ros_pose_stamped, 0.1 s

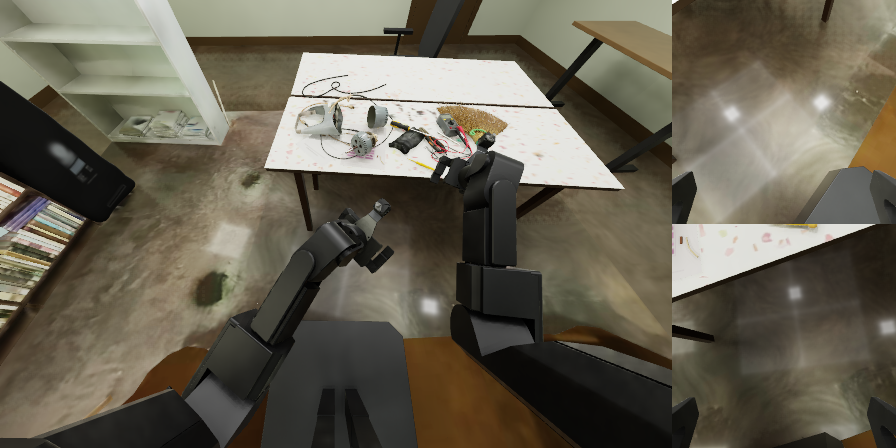R 605 -291 198, 56 -4 -83, -32 -93 -17, 99. L 443 -61 171, 45 -55 -71, -77 -64 0, 99. Base. Camera 216 29 620, 51 0 -86, 1 -100 1
right_pose: {position: {x: 0.6055, y: -0.2913, z: 0.1981}, orientation: {x: -0.939, y: 0.181, z: -0.292, w: 0.036}}
right_gripper: {position: 0.0994}
left_pose: {position: {x: 0.4435, y: -0.0614, z: 0.1711}, orientation: {x: 0.837, y: -0.392, z: 0.345, w: 0.164}}
left_gripper: {position: 0.0993}
base: {forward: 0.0000, left: 0.0000, turn_left: 0.000}

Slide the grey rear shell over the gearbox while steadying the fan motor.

right_pose: {position: {x: 0.6055, y: -0.2913, z: 0.1981}, orientation: {x: -0.939, y: 0.180, z: -0.292, w: 0.037}}
left_pose: {position: {x: 0.4436, y: -0.0618, z: 0.1716}, orientation: {x: 0.837, y: -0.392, z: 0.345, w: 0.164}}
left_gripper: {position: 0.0999}
base: {forward: 0.0010, left: 0.0000, turn_left: 0.000}
